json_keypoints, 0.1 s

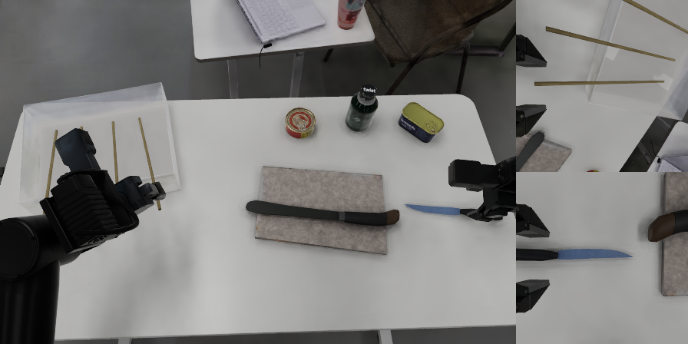R 490 -474 80, 18 4 -98, 97 -15 17, 51. L 465 196 176, 44 -14 -89, 39 -86 33, 45. Camera 145 -1 873, 47 -2 -88, -2 -100 0
{"right": {"points": [468.2, -478.7, 198.2, 455.3, -468.9, 74.1, 524.2, -479.4, 86.3]}, "left": {"points": [412.2, 212.5, 282.8, 477.4, 167.8, 187.0, 452.5, 223.5, 165.8]}}

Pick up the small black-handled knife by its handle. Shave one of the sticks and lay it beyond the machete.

{"right": {"points": [474.8, -479.9, 196.2, 457.3, -476.9, 72.4, 526.7, -483.8, 82.4]}, "left": {"points": [415.2, 213.9, 282.5, 476.7, 168.3, 184.8, 451.3, 223.1, 164.1]}}
